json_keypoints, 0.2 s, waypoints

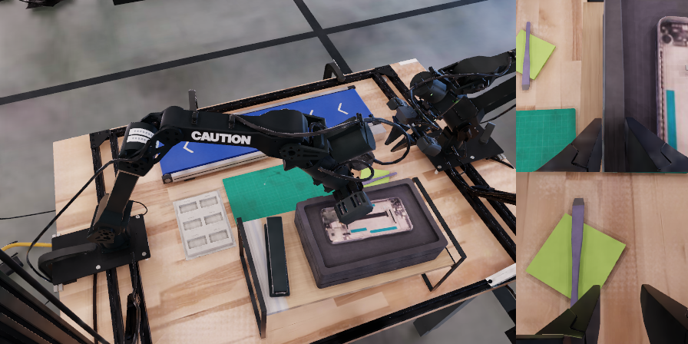R 12 -273 94, 1 57 -82, 100 0 1, 22. L -154 -50 223, -4 -61 -79, -100 8 0, 12. Camera -526 279 894, 57 -19 -80, -32 -95 0
{"right": {"points": [10.7, -340.8, 193.1, -9.1, -272.7, 94.0, 33.1, -272.9, 94.4]}, "left": {"points": [-148.9, 23.1, 317.8, -170.0, -49.0, 222.9, -138.5, -51.5, 223.0]}}

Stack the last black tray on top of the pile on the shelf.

{"right": {"points": [10.7, -340.8, 193.1, -9.7, -272.6, 94.1, 33.7, -272.8, 94.5]}, "left": {"points": [-148.4, 23.0, 319.2, -175.4, -48.4, 224.1, -131.6, -51.8, 224.3]}}
